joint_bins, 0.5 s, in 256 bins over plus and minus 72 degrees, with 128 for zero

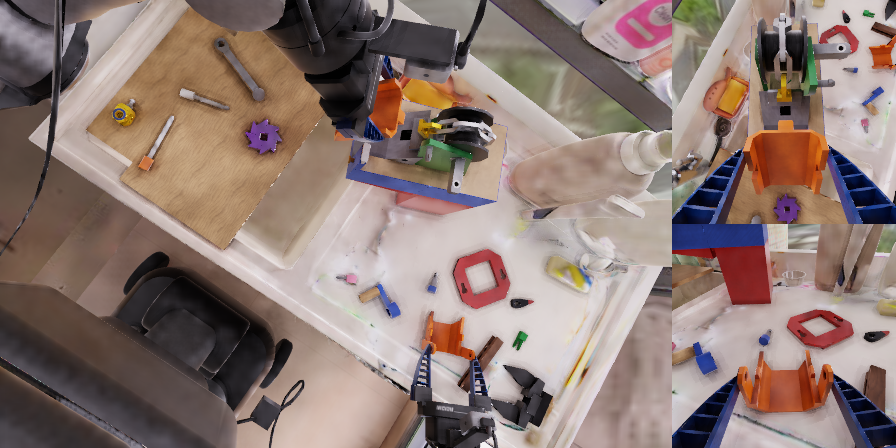R joints 43 -64 -7 -91 2 -43 -37, 277 -450 46, 86 38 -35, 40 -92 -3, 86. L joints -92 34 -37 -75 81 87 97, 479 -68 287, 23 -52 -82, -91 -41 0, 74. Camera 249 -71 743, 15 -8 -98, 56 -81 15

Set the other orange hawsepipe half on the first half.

128 128 128 128 128 128 128 111 127 126 128 132 128 128 130 80
